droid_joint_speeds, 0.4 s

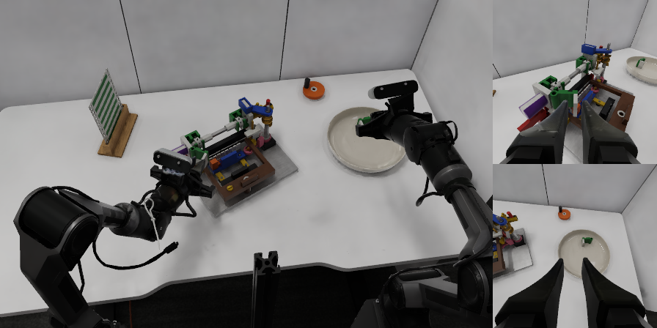R joints 5 62 -47 -2 27 -3, 329 -301 268, 78 2 -63, 8 -99 7, 22. L joints -39 95 -27 -14 -45 6, 335 85 145, 83 -45 -34, -47 -88 1, 14. Camera -291 43 1039, 57 -6 -82, -10 -99 0

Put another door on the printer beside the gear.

[-0.15, 0.48, 0.06, 0.07, -0.69, -0.19, 0.77, 0.20, -0.45, -0.21, 0.12, 0.84, -0.07, 0.86]
